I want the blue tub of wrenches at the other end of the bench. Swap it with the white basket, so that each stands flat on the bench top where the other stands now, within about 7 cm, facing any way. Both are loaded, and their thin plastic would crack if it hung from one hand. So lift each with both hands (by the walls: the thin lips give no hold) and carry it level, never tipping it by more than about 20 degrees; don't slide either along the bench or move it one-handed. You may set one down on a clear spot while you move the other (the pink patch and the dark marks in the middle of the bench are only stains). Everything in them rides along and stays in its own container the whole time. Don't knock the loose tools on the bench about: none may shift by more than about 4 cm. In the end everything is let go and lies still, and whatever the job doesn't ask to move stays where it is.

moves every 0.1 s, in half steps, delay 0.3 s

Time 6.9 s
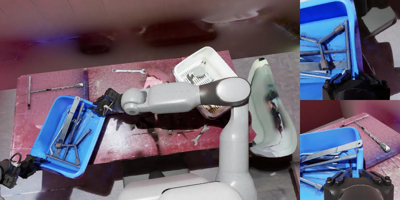C574 R426727306424565507525519595015e572652300 L383730242520597513462520409017e393661145

R501484504 L488486498
R500490504 L488492498
R501496504 L488494498
R501496504 L488494498
R501496504 L488494498
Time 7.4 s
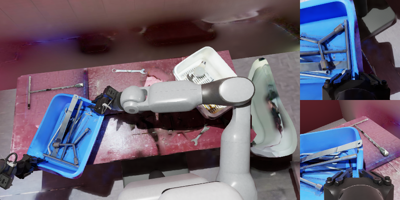C574 R426722306424565508525518595015e574649299 L384725242520597513462520410017e393659146

R501494504 L488494498
R501494504 L488494498
R501496504 L488494498
R513494512 L506494509
R525494520502498499490 L523494519500496500490
R542494535502496499490 L544494530502494499490
R551494542500496500490 L556494534503494501490
R564494552498494501490 L572492541503494501490e480524525
R573494559498494501490e555472482 L583492547503496501490e473530536
R588494566500494500490e560466478 L598492554503496501490
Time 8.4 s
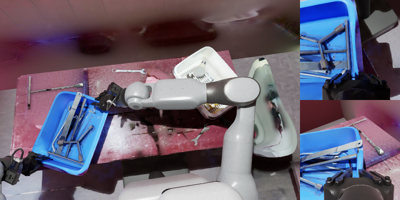C574 R433721311424565506523517596015e580648298 L392725246520597513467519408016e391660149

R598494569502494499490 L608492556503494501490
R605492570500496500490 L615492558504496500490
R611494568498496501490 L617492557504496499490
R616494566e566484470 L618492559e458532617
R618494565e560482468 L616494560e465532634
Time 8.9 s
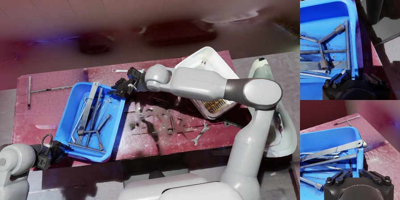C574 R451721324424565501516517597015e592645294 L414725257519597513473518406016e384665161

R615494562 L607494559
R610494560 L600494557
R599496556 L587494556
R594496553 L580494555
R584498549 L567498551
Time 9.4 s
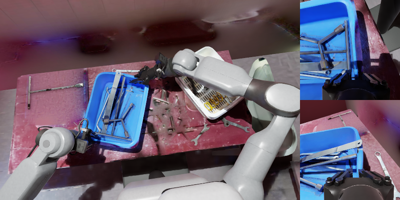C574 R481721339424565499514518597014e608643287 L446725271520597513474518405016e376670195

R576502545 L560502549504502500490e515472587
R557520536 L541518538e513470555
R542536524 L524532527
R526544511 L510538513
R518542508499504498490 L502536510
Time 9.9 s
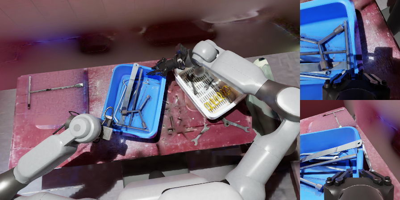C574 R499722350424564500514517597014e614645284 L464727281520597514472520406016e377669219

R511532506 L497526508e499486496
R509524505 L496520506e498478494
R506512504 L495508504
R505506502 L495506504
R505506502 L495506504
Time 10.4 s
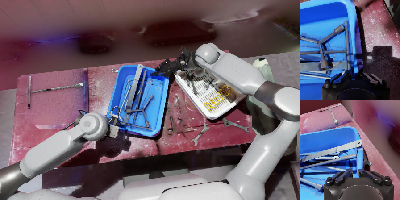C574 R502730351424565501516518597014e615648284 L466734283520597515473520406017e378667223

R505506502 L495506504
R505506502 L494506502
R505506502 L494506502
R505506502 L495506504
R505506502 L495506504
R505502502500500500532 L494502502500500500530
R505500502500500500532 L494500502500500500530
R507488502500500500528 L496486501500500500526
R506474500500500500510 L496472501500500500509
R510444503 L497440503e501460491
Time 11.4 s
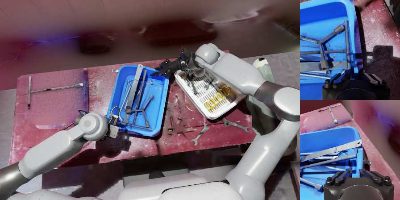C574 R502731351424565501516518597026e615648284 L465734283520597515473520406029e378665223

R511422500 L497416503e502446488
R531400496502494495500 L510400524500496496500
R551394488503490492500 L527396541496492491500
R591426479510482487500 L559432580492482484500
R621468463512474482500 L585470606487476479500e553442595
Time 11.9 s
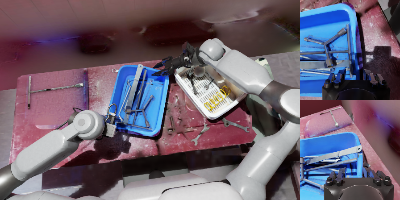C574 R506719349425566498514519597045e618643280 L466719282521597513473518405046e380656225

R637492459512472480500 L595494611484472476500e565416588
R632492459512472480500 L586496615485470478500
R632492459510472483500 L585498617487468479500
R631492457511472485500 L591498617489468477500e577456575
R635494460512474487500 L588500614489466478500
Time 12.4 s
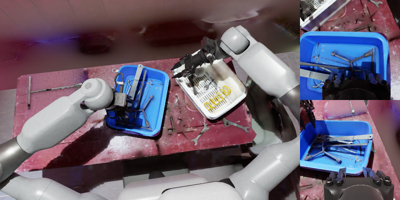C574 R531710341436577490496510599045e625636271 L485710302536593508492511401046e391644242

R633494461513474489500 L588498616491466478500
R633496461513474489500 L593502612493466477500e575498565
R633496461513474489500e507440437 L593504612493464477500e575502561
R638496463513476489500 L593504612496464478500
R641494464514478486500 L593506612495464476500
